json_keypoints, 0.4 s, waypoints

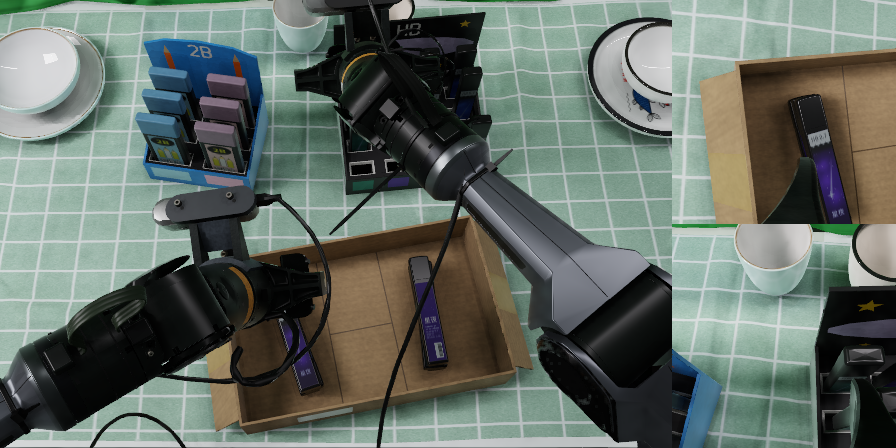R 485 -14 172, 66 7 -75, 12 -99 0, 22. L 230 78 174, 38 -15 -91, 7 -98 19, 63. Camera 4 -2 851, 39 2 -92, 1 -100 -1
{"right": {"points": [405.4, -23.3, 261.4, 482.2, 6.5, 171.7, 487.1, -35.4, 171.9]}, "left": {"points": [183.6, 96.7, 283.4, 232.5, 37.7, 182.1, 226.8, 119.2, 166.1]}}

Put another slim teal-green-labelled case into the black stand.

{"right": {"points": [405.0, -21.2, 252.8, 483.3, -2.3, 163.2, 485.6, -22.2, 163.3]}, "left": {"points": [183.5, 96.7, 283.4, 232.5, 37.5, 182.2, 226.7, 119.5, 166.1]}}
